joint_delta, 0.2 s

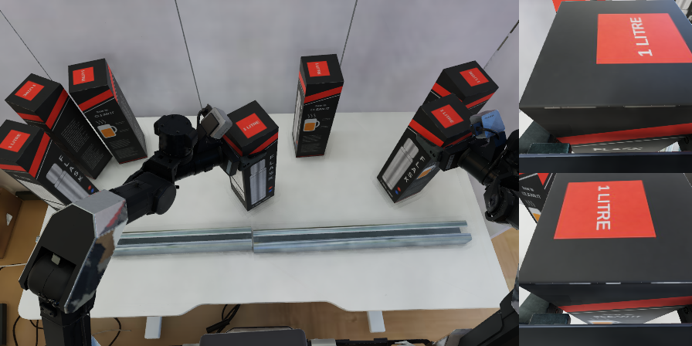R joints -22 108 -56 -27 44 -16, 451 -396 276, 88 38 -27, 39 -92 0, 84. L joints -27 122 -78 -27 -30 8, 448 5 275, 51 -82 -27, -85 -53 0, 84. Camera 21 -11 891, 49 0 -87, -3 -100 -1

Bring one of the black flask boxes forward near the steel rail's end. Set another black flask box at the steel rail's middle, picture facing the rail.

R457508487538557463493 L529506482544382547493
